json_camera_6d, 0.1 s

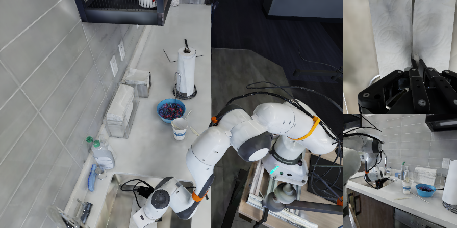R -126 527 1023, -26 61 75, 96 26 12, 9. Camera 1157, 0 -65 -76
{"arm": {"position": [-0.126, 0.527, 1.023], "rotation": [0.118, -0.752, 0.648, 0.959, 0.255, 0.121], "gripper": 0.009}}

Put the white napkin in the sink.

{"arm": {"position": [-0.140, 0.528, 1.023], "rotation": [0.124, -0.749, 0.651, 0.948, 0.283, 0.144], "gripper": 0.000}}
